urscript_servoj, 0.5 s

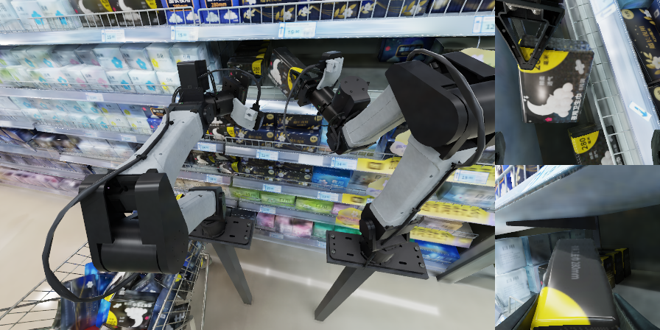R joints 24 90 29 79 -15 12, 366 6 120, 74 60 30, 65 -75 -11, 46. L joints 8 44 33 -9 44 112, 280 122 98, 77 -59 -25, -11 26 -96, 97. Camera -244 2 404, 65 21 -73, 20 -97 -10
servoj([0.4146, 1.5751, 0.5129, 1.3817, -0.2543, 0.2037]) # right
rq_move(136) # right
servoj([0.1442, 0.7729, 0.5834, -0.1584, 0.7638, 1.9574]) # left
rq_move(3) # left

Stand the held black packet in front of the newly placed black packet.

servoj([0.4171, 1.5767, 0.5191, 1.4268, -0.2368, 0.1845]) # right
rq_move(255) # right
servoj([0.1442, 0.7729, 0.5793, -0.1584, 0.7638, 1.9574]) # left
rq_move(0) # left
